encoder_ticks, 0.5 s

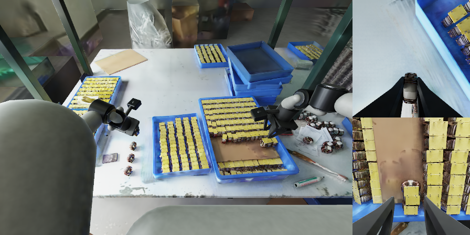R joints -30 65 -38 -108 -13 18 -70, 488 -275 135, 1 16 -99, 100 6 2, 35. L joints -18 44 -24 -95 33 51 -16, 563 251 69, 43 -25 -87, -46 -89 3, 16. Torso joints 643. Base. Camera 64 64 643, 71 1 -71, 0 -100 -1
1712,2792,1613,818,1903,2258,1254,35,1838,2551,1774,973,2425,2625,1861,16,643,0,0,2048

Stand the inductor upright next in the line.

1693,2742,1565,827,1798,2331,1221,35,1834,2521,1764,1038,2372,2577,1852,9,643,0,0,2048
